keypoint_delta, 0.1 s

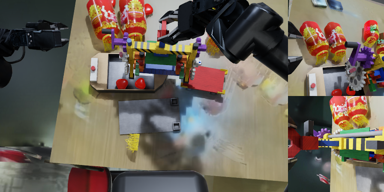R 57 758 379, -69 72 5, -5 1 -100, 50. L -265 868 421, 50 75 43, -1 50 -87, 32. Camera 1162, 0 97 24, 100 0 0

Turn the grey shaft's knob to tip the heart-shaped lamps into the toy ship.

R516500497496499457500497543 L500500500500502496500498504
